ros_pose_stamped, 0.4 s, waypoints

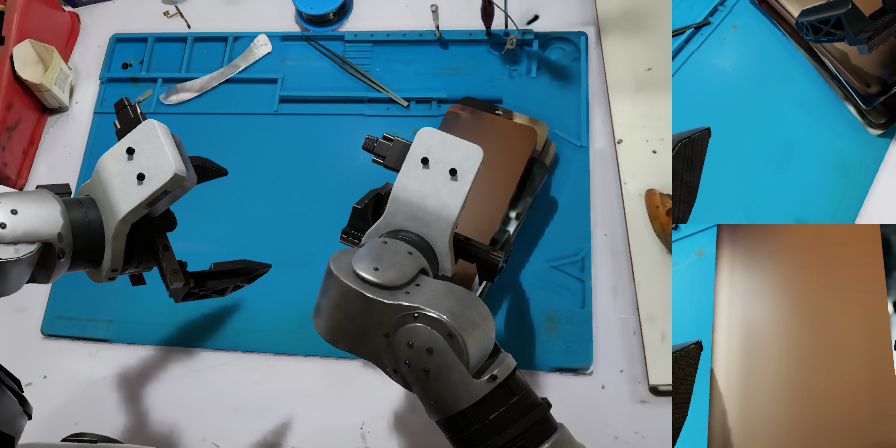R 273 -158 60, 64 -22 -74, -40 -92 -7, 82. L 242 -14 135, 34 -67 -65, -88 -47 2, 82. Camera -1 -207 707, 38 19 -91, 6 -98 -18
right_pose: {position: {x: 0.2730, y: -0.1584, z: 0.0600}, orientation: {x: 0.909, y: -0.202, z: 0.361, w: 0.040}}
right_gripper: {position: 0.0822}
left_pose: {position: {x: 0.2417, y: -0.0144, z: 0.1346}, orientation: {x: 0.781, y: -0.466, z: 0.353, w: 0.221}}
left_gripper: {position: 0.0822}

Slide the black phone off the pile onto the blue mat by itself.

right_pose: {position: {x: 0.2711, y: -0.1593, z: 0.0544}, orientation: {x: 0.914, y: -0.188, z: 0.352, w: 0.071}}
left_pose: {position: {x: 0.2416, y: -0.0154, z: 0.1345}, orientation: {x: 0.780, y: -0.466, z: 0.354, w: 0.220}}
